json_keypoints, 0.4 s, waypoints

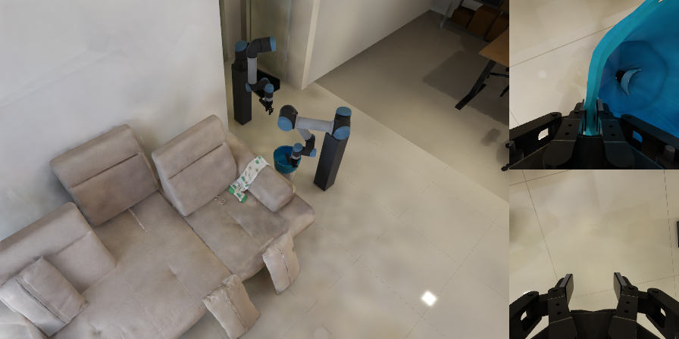R 79 -127 486, 0 0 -100, -20 -98 0, 48. L 279 411 329, -5 -11 -99, -39 -91 12, 9. Camera 1811 1575 2677, -42 -46 -79, -74 67 1
{"right": {"points": [79.6, -126.6, 605.9, 85.9, -93.2, 485.9, 72.3, -159.9, 485.9]}, "left": {"points": [284.7, 424.0, 448.6, 273.6, 397.2, 331.2, 285.0, 423.8, 327.7]}}

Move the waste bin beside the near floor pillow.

{"right": {"points": [79.5, -126.4, 605.9, 86.0, -93.0, 485.9, 72.3, -159.9, 485.9]}, "left": {"points": [326.5, 589.7, 458.9, 319.5, 567.7, 340.8, 325.4, 586.8, 338.6]}}
